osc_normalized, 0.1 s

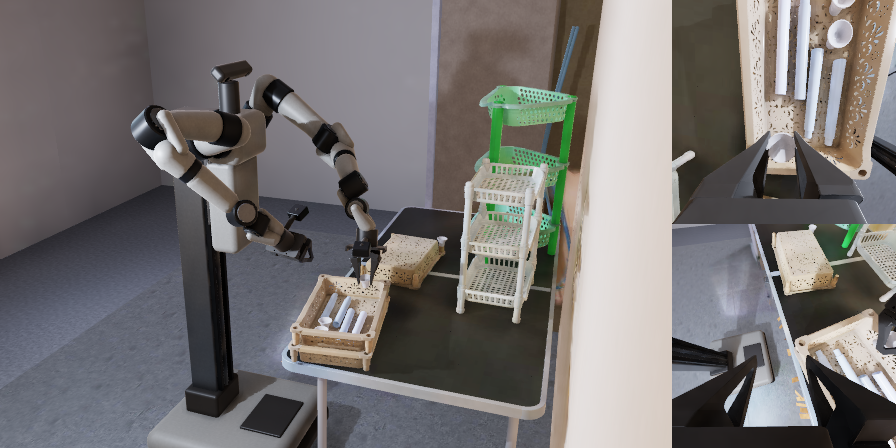R 278 -175 165, 20 72 -67, 97 -26 0, 59. L 464 -187 125, 6 -29 -96, -99 -16 -2, 29. Camera 918 -1653 842, -32 88 -34, 94 34 0

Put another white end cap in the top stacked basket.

[-0.001, 0.009, 0.007, 0.005, -0.001, -0.001, -0.32, 0.002, -0.035, -0.063, 0.001, 0.000, -0.011, 1.00]
